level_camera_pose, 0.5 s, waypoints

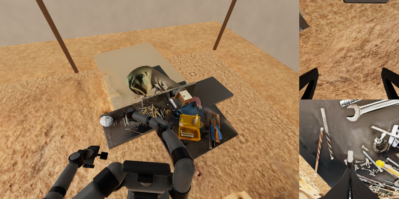R -129 1022 599, 0 100 2, 4 -2 100, 0. L -370 962 264, 0 100 1, -6 1 -100, 89. Camera 1102, 0 77 64, 100 -1 0
R468756400500600502504498600000 L408741316500600501494501400089

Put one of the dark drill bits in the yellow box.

R468756399501600500504500600000 L408740316499600501494501400089
